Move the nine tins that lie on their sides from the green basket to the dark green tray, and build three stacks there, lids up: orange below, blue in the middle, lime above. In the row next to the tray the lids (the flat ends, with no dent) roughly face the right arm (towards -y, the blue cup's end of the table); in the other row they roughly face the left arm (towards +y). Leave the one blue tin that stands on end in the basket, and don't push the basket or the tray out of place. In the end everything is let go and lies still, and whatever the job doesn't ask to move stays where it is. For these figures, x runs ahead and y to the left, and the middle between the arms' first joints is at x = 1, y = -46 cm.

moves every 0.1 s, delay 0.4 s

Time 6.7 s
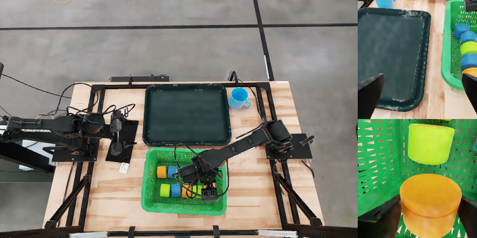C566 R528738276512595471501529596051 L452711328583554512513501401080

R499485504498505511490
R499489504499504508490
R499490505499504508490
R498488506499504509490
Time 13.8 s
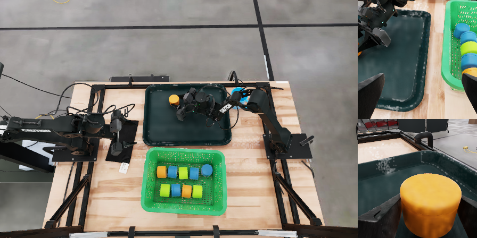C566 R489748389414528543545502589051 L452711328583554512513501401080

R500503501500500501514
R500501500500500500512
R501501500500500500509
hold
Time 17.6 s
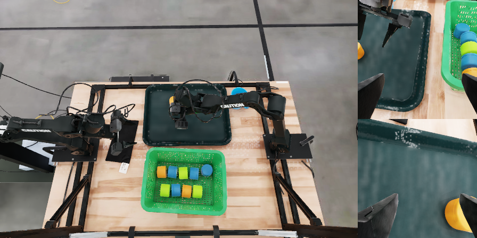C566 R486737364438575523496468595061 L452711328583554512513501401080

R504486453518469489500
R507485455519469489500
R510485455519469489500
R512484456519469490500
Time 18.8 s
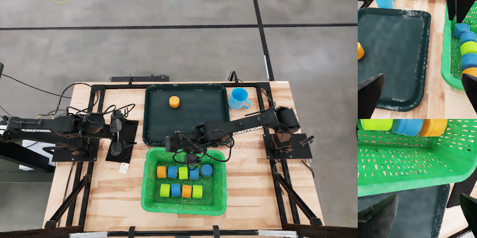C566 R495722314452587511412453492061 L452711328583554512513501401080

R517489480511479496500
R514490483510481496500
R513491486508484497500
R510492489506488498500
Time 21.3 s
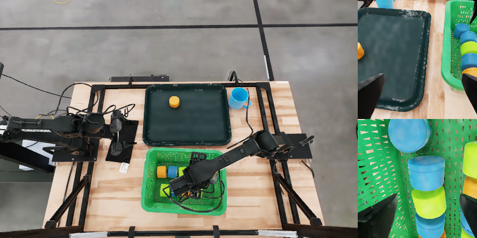C566 R512736291495597524482523404061 L452711328583554512513501401080

hold
hold
R501506501
R502511503
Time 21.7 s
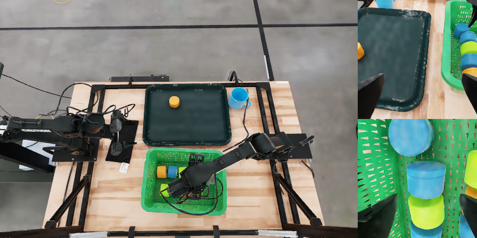C566 R513740291500596527489526404061 L452711328583554512513501401080

R502514503
R502514504
R502514504
R502510503
R501510503
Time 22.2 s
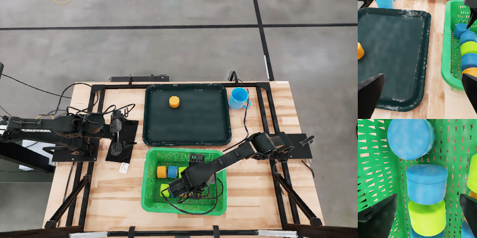C566 R513742291500596527489527404061 L452711328583554512513501401080

R499512502
R500512503
R499510503
R500508502
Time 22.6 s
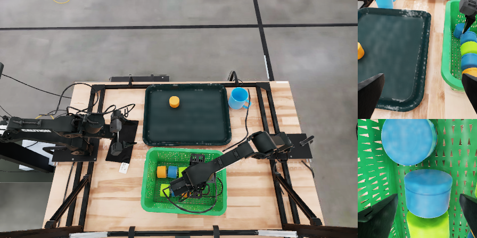C566 R514747293500596526489526404061 L452711328583554512513501401080

R500506501
R501505502
R500502500500499501476
R501501500500499500476
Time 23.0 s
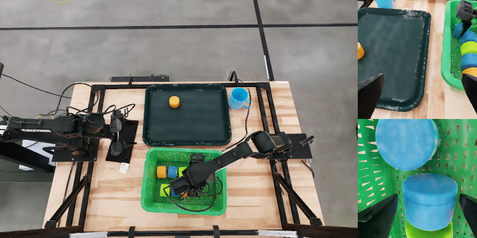C566 R515751294500596526489526404061 L452711328583554512513501401080

R499500500500500500485
R499500501500500500488
R499500500500500500488
R500501499500500500488
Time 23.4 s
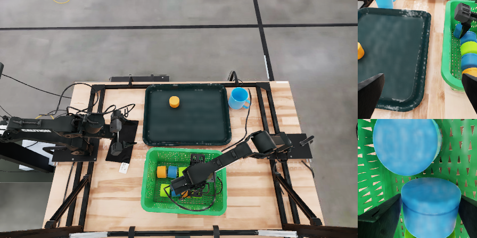C566 R515753294500596526490526404053 L452711328583554512513501401080

R500494499
R499488497
R500486497
R499486497
R499485496
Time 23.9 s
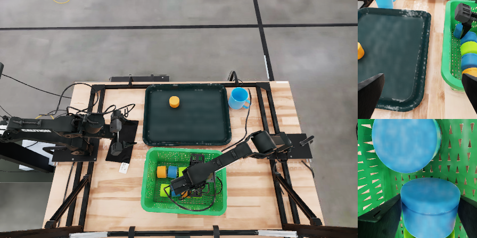C566 R514753294500596526490526404051 L452711328583554512513501401080

R500485496
R500485496
R500486496
R500485496
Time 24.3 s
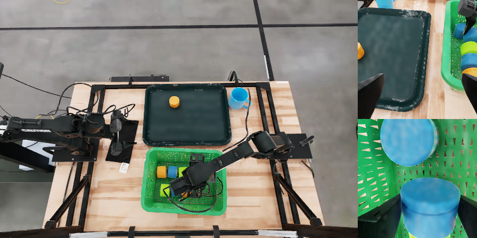C566 R514747293500596526490526404051 L452711328583554512513501401080

R499487498
R499488497498507503490
R499488497496515506490
R500487497494519508490
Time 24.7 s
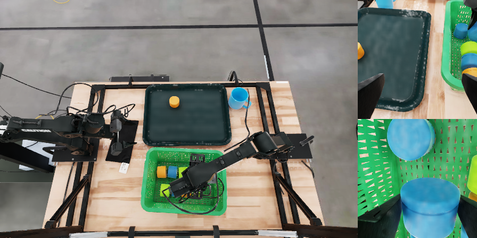C566 R514741291499596526490526404051 L452711328583554512513501401080

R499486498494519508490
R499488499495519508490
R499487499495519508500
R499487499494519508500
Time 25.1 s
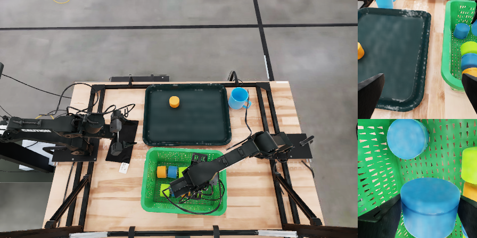C566 R514736290498597524477523405051 L452711328583554512513501401080

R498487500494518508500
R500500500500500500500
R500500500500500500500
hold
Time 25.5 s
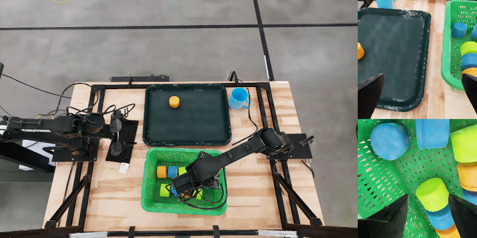C566 R513731290492598519450513414039 L452711328583554512513501401080

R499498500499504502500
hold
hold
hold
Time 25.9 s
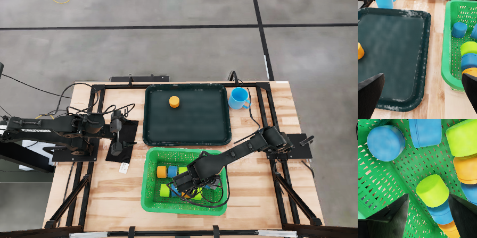C566 R513730289490598517444509418039 L452711328583554512513501401080

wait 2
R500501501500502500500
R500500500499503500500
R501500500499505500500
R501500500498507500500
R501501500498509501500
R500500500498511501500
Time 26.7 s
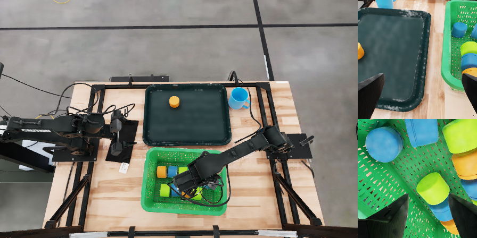C566 R513729289490598517441508420039 L452711328583554512513501401080

R501500500498512501500
R502500500498513501500
R502501501498515501500
R502501500497516501500
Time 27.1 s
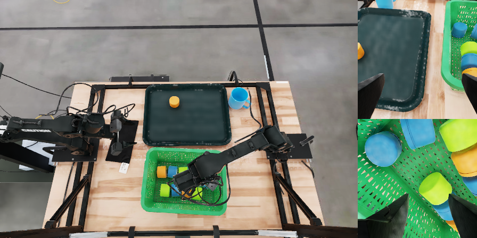C566 R513729290491598516433506426039 L452711328583554512513501401080

R501501500497518501500
R502500500497519501500
R502500500497520502500
R502501500496521502500
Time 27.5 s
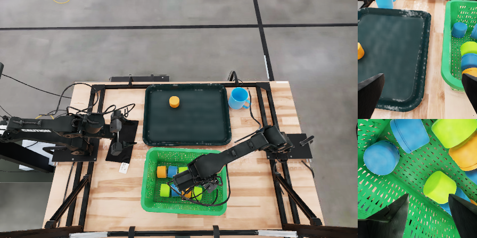C566 R514730290492598516420503440039 L452711328583554512513501401080

R502502500496522501500
R502501500497523501500
R503500500497524501500
R502501500497525501500
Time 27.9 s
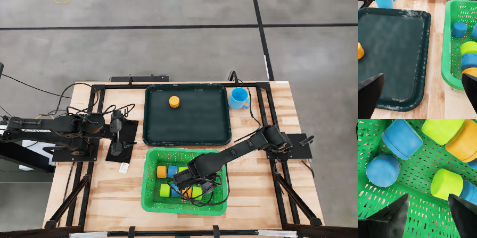C566 R515730290494599515409501459039 L452711328583554512513501401080

R502502500497526501500
R503501500497526501500
R503501500497527501500
R503501500497528500500
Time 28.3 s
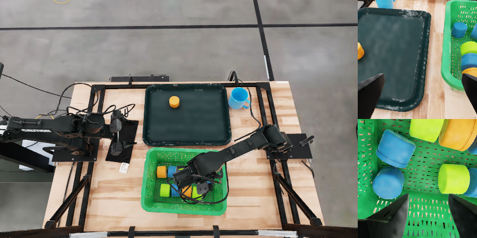C566 R516730290496599513400497495039 L452711328583554512513501401080

R503500501497528500500
R503501500497528500500
R503502500497529500500
R502500500497529501500
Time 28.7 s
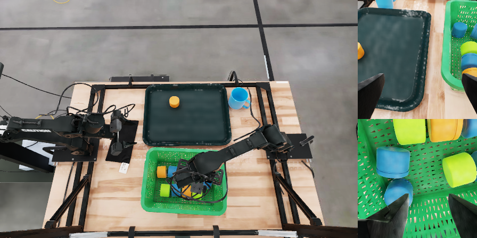C566 R517731289499599511405496531039 L452711328583554512513501401080

R503501500498529500500
R502501500498530500500
R503500499498530500500
R503501499498530499500
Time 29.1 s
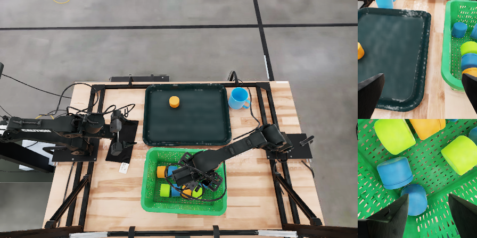C566 R518731289502600508421496562039 L452711328583554512513501401080

R503501500498529499500
R502501499498529499500
R502501499499529499500
R502501499499529499500
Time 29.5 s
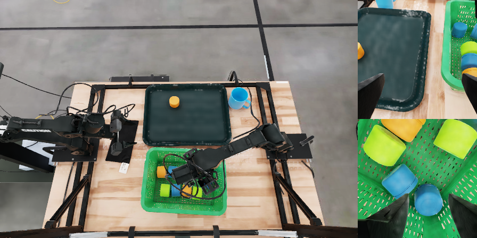C566 R518731289504600505457497590039 L452711328583554512513501401080

R503500500499529499500
R503501500499528499500
R502500500500528499500
R502501499500527498500
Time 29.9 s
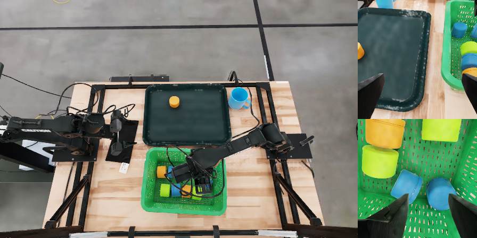C566 R519731289507600502496498600039 L452711328583554512513501401080

R502500499499526498500
R502500500500526498500
R502500499500525499500
R502500499500524498500
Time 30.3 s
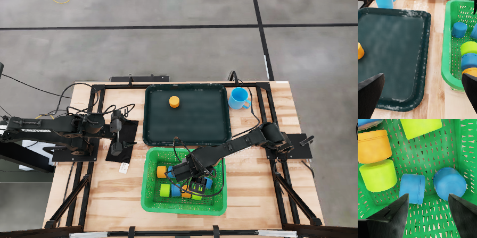C566 R520732290508600500529497596039 L452711328583554512513501401080

R501501499500523498500
R501500499500522498500
R501500500500521498500
R501500500500520499500
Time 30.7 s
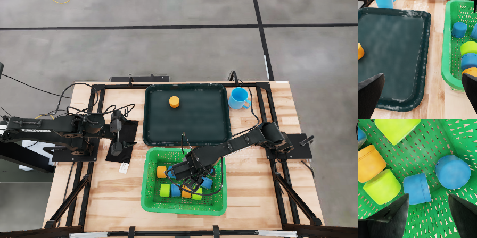C566 R521732289510599498565495576039 L452711328583554512513501401080

R501500499500519499500
R502501500501517498500
R501500500501516498500
R501500500500515498500
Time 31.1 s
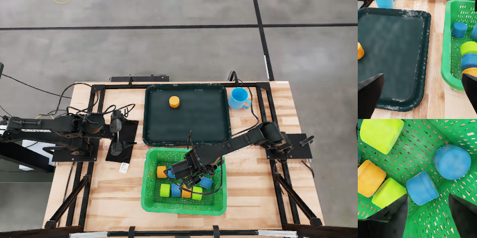C566 R521732289511599496582493557039 L452711328583554512513501401080

R501500500500513499500
R500500500500512499500
R501500500501510499500
R501500499500508499500
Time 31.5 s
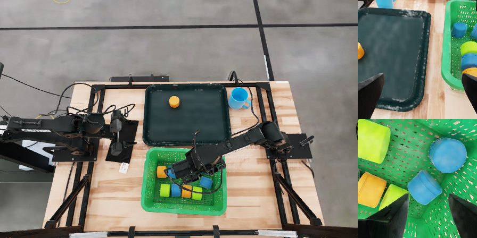C566 R522732290511599495593491535039 L452711328583554512513501401080

R501501499500506499500
R500500500500505499500
hold
hold
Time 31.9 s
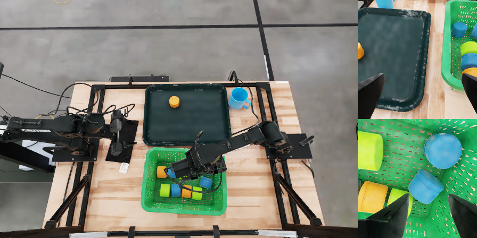C566 R522732290512599494598489518039 L452711328583554512513501401080

hold
hold
hold
hold
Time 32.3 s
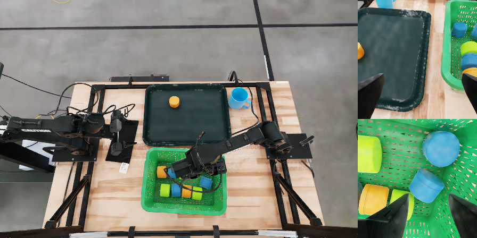C566 R522732289513599493598488513039 L452711328583554512513501401080

hold
R499503496501508499523
R499507492501515497523
R498508491501519496515
R499508491501519496500
R499509493501520497500
R500510493501519497500
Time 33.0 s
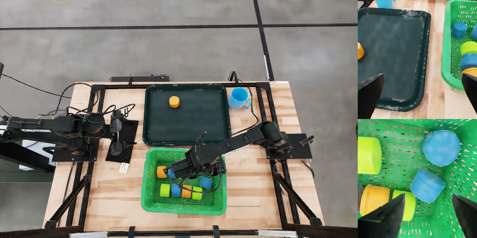C566 R522732289513599493599487506053 L452711328583554512513501401080

R501511495501519496500
R501512496501519496500
R502514498501512497500
R502514499500504499500
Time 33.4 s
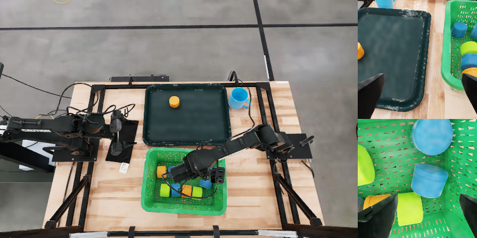C566 R522735286516598492597482483061 L452711328583554512513501401080

R503515499
R502512499
R502511499
R502512499
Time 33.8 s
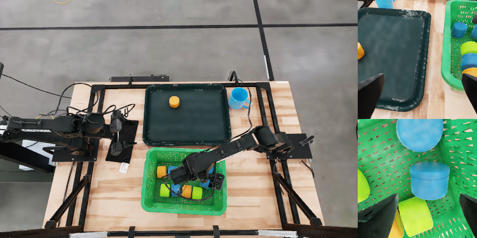C566 R523741284519598490589479460061 L452711328583554512513501401080

R502510499
R501506500
R498503502
R494501503
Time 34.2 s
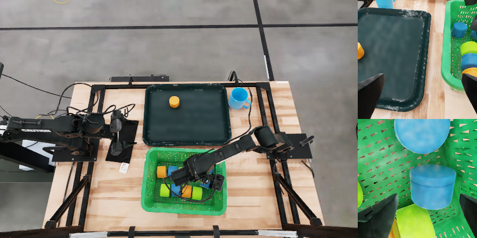C566 R524746284519598490589479461061 L452711328583554512513501401080

R492500503
R492500503
R492501504
R492500505
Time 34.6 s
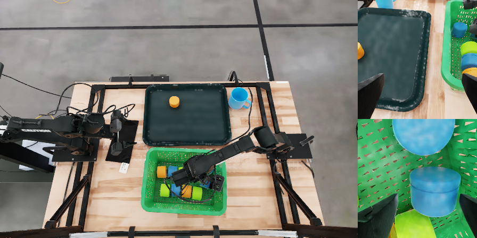C566 R523748284518598490589479460061 L452711328583554512513501401080

R492500504
R492500503
R493500503
R494500503
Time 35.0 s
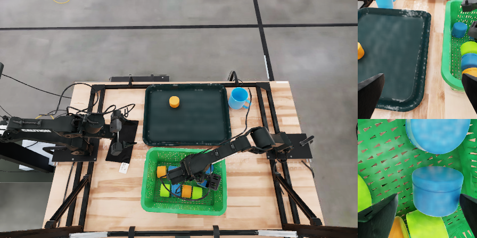C566 R520749285518598489589479460061 L452711328583554512513501401080

R501503500
R507505498
R508509498
R504510498
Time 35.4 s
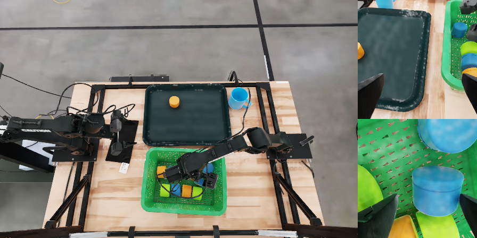C566 R517749286518598489589479460061 L452711328583554512513501401080

R502508499
R501506500
R500503500500500500476
R500501500500500500476
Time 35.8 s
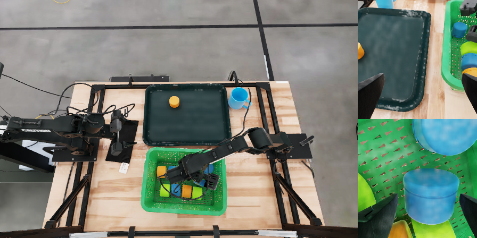C566 R519751285519598490589479461061 L452711328583554512513501401080

R500500501500501500485
R500499500500500501488
R500500500500500500488
R500500501500500500488
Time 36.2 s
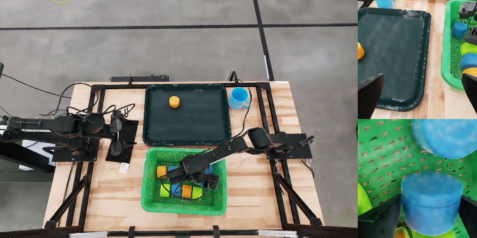C566 R520753285519598490589479461052 L452711328583554512513501401080

R498494501
R498489501
R497485501
R498485501
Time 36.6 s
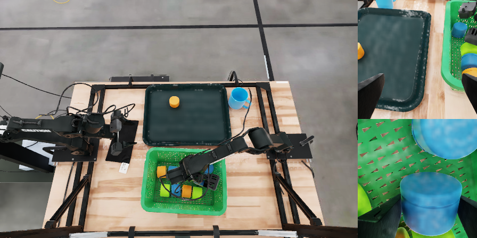C566 R520753285519598490589479460051 L452711328583554512513501401080

R497485501
R497485501
R497485501
R497485501
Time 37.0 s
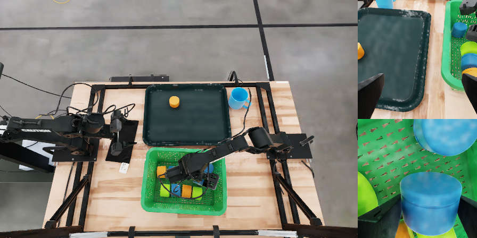C566 R519749286518598489589479460051 L452711328583554512513501401080

R497485501
R498486501
R497487501502494505490
R497487501504488510490
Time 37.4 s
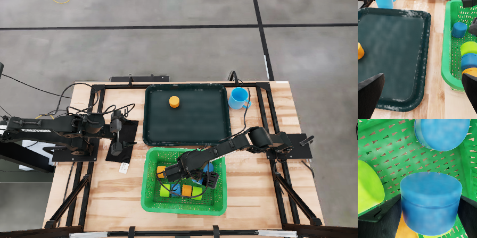C566 R517743286518598489589479460051 L452711328583554512513501401080

R499491501503491508490
R498491502503491508490
R497488503504489510490
R497491501503491508490
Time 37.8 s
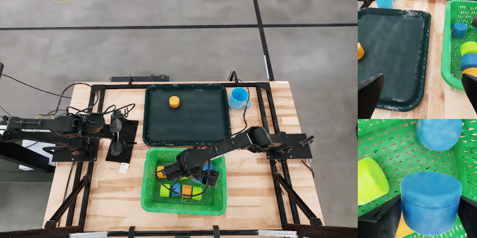C566 R517738287515598492592483464051 L452711328583554512513501401080

R497491502504491508490
R497489503504488510490
R500491502503491507490
R498491503503490508490
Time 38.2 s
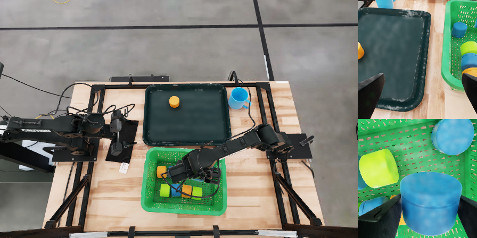C566 R515734287503600498597496478051 L452711328583554512513501401080

R497489504504488510490
R498492503503491508490
R497491503503491509490
R498489505504488510490
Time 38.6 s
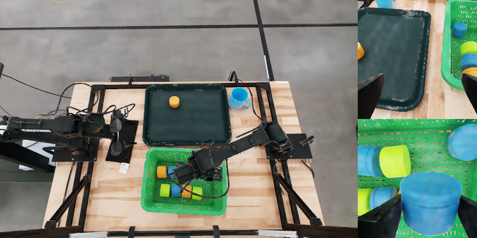C566 R514730288492600501599508491051 L452711328583554512513501401080

R498491503503491508490
R498492503503491508490
R498489505504488510490
R498491504503491507490
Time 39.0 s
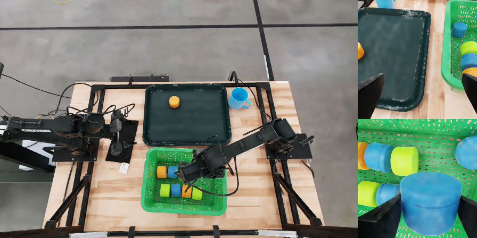C566 R514726289480598503598520506051 L452711328583554512513501401080

R498491504504490508490
R497489506504488511490
R498492504503491508490
R498491504503491508490
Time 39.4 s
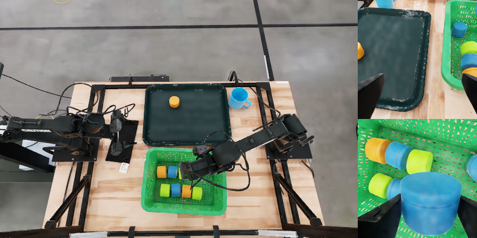C566 R512722291467594503592531522051 L452711328583554512513501401080

R498490506504489510490
R498493504503491508490
R499497502501496503490
hold
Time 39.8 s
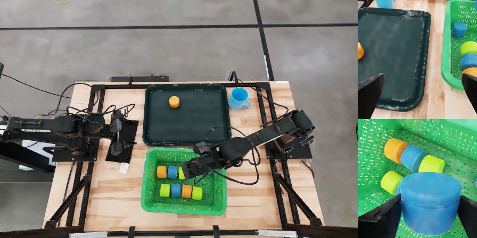C566 R511719293457590502585540535051 L452711328583554512513501401080

hold
hold
hold
R499500502
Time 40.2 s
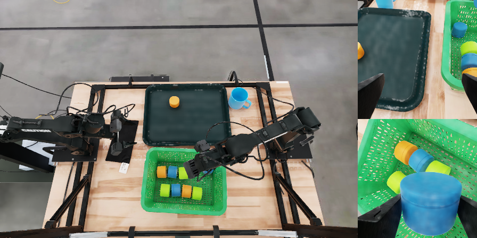C566 R511717294450586500578546544051 L452711328583554512513501401080

R496502507502499500490
R492503514504497500490
R488505521505496500490
R485506529507495500490
R483507536508493500490
R483508542510492500490
